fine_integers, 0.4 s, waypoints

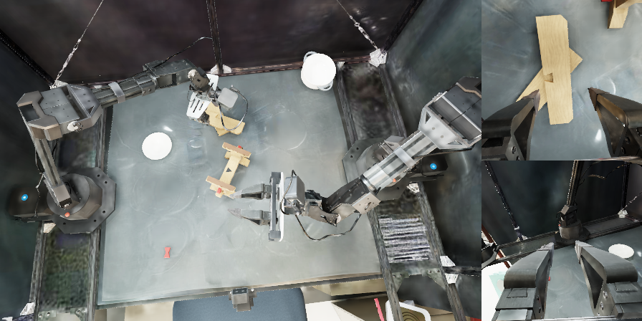R -108 -9 283, 17 98 3, 97 -17 -16, 26. L 228 39 80, -9 -19 -98, -88 47 0, 62. Camera -222 -22 923, 31 -2 -95, -10 -99 -2
-10805,-853,28302,-13688,-9709,-12332,2568,22815,3915,7979,15232,-25382,1659,6170

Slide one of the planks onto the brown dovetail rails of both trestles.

-10801,-851,28317,-13693,-9684,-12328,2636,23421,2770,7745,15294,-25023,1883,6280
